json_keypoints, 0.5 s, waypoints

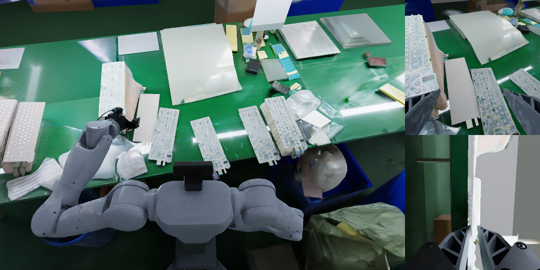R 296 -96 5, 96 27 0, 0 0 100, 8. L 450 293 283, 76 -23 -60, -27 -96 3, 83. Camera -198 -6 1216, 51 -3 -86, -2 -100 2
{"right": {"points": [180.2, -128.7, 4.6, 295.8, -96.3, -9.3, 295.8, -96.3, 18.8]}, "left": {"points": [358.1, 321.1, 354.8, 435.7, 243.6, 284.1, 463.7, 342.3, 281.1]}}

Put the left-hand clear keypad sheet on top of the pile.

{"right": {"points": [181.7, -128.5, 18.8, 297.1, -95.5, 9.4, 297.0, -95.6, 29.4]}}
